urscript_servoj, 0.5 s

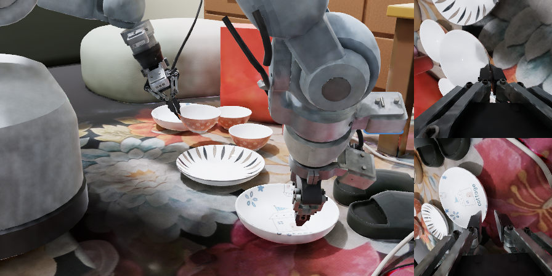R joints -60 15 -23 76 116 -32 -10, 295 -447 93, 25 40 -88, -44 -76 -47, 23. L joints 67 -60 13 -104 68 25 54, 327 86 85, 38 -14 -91, -86 31 -41, 3. Camera -91 -918 444, 41 84 -36, 90 -44 0
servoj([-1.0499, 0.2644, -0.4005, 1.3190, 2.0275, -0.5638, -0.1791]) # right
rq_move(197) # right
servoj([1.1772, -1.0523, 0.2337, -1.8184, 1.1909, 0.4436, 0.9501]) # left
rq_move(248) # left

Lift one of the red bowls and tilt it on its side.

servoj([-1.0699, 0.2519, -0.4053, 1.3537, 1.9924, -0.5171, -0.2332]) # right
rq_move(195) # right
servoj([1.2129, -1.0201, 0.0977, -1.8556, 0.9423, 0.3589, 0.9437]) # left
rq_move(255) # left
